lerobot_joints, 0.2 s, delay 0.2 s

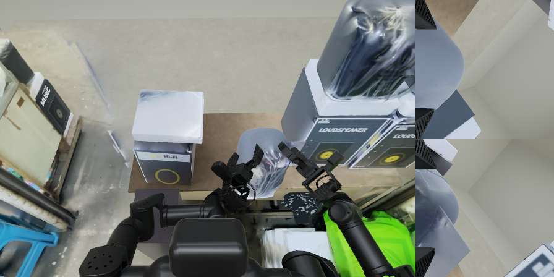R joints 23 -57 -12 -113 -102 10 7, 535 -317 347, 87 47 -15, 23 -65 -72, 108. L joints -48 7 -89 -92 75 -42 60, 516 -170 347, 92 -32 -21, -7 -68 73, 108. Camera -11 -11 1258, 53 1 -85, 0 -100 -1
{"right_j1.pos": 22.5, "right_j2.pos": -57.4, "right_j3.pos": -12.1, "right_j4.pos": -112.9, "right_j5.pos": -101.9, "right_j6.pos": 10.4, "right_j7.pos": 7.4, "right_grip.pos": 100, "left_j1.pos": -47.9, "left_j2.pos": 7.2, "left_j3.pos": -89.2, "left_j4.pos": -92.5, "left_j5.pos": 74.6, "left_j6.pos": -41.7, "left_j7.pos": 60.4, "left_grip.pos": 100}

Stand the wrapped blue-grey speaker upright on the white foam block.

{"right_j1.pos": 22.3, "right_j2.pos": -57.6, "right_j3.pos": -11.3, "right_j4.pos": -114.8, "right_j5.pos": -102.4, "right_j6.pos": 11.5, "right_j7.pos": 8.8, "right_grip.pos": 100, "left_j1.pos": -48.5, "left_j2.pos": 5.7, "left_j3.pos": -89.6, "left_j4.pos": -92.7, "left_j5.pos": 74.6, "left_j6.pos": -41.4, "left_j7.pos": 58.8, "left_grip.pos": 100}
